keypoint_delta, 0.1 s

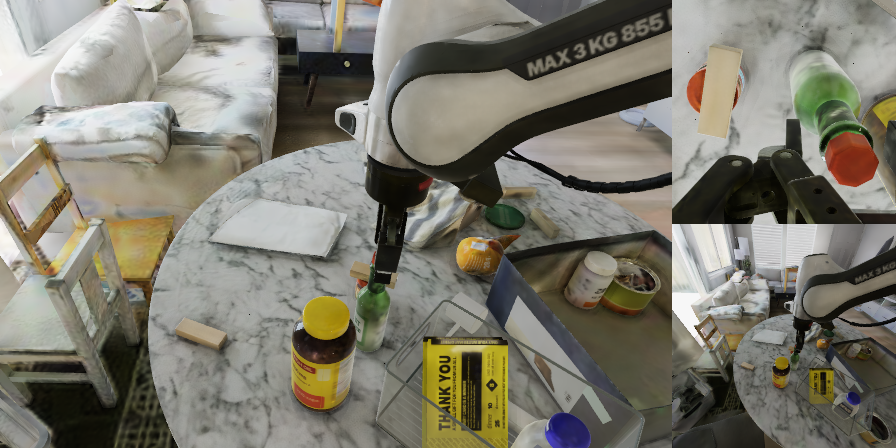R 88 402 428, 0 100 -1, -14 -1 -99, 49. Camera 569, 4 62 78, 100 -6 0

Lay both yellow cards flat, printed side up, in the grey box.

R502468498498500496501499504
